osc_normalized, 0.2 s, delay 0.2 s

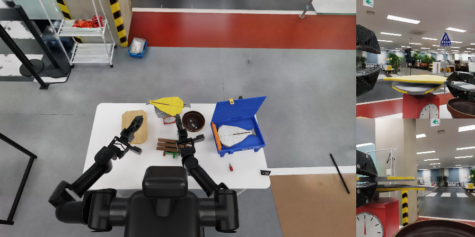R 613 -49 175, 97 25 0, -1 1 -100, 9. L 560 168 238, 87 -50 1, 0 -1 -100, 25. Camera -88 -32 1374, 49 -2 -87, 0 -100 2

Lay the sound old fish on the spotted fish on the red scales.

[0.002, -0.005, 0.008, -0.006, 0.002, -0.005, 0.44, 0.000, 0.000, 0.000, 0.000, 0.000, 0.000, 0.46]
